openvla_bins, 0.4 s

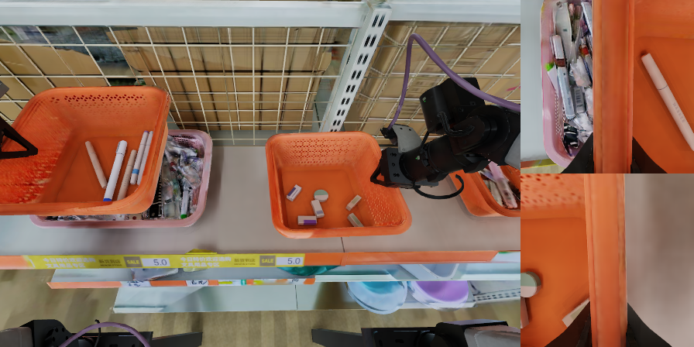R 255 11 511, -22 27 94, 98 8 20, 13. L -407 -39 408, 19 18 97, 98 -15 -16, 13. Camera 553, 1 -53 -85

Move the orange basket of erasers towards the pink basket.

92 129 129 129 129 128 0 128 128 128 128 128 128 0
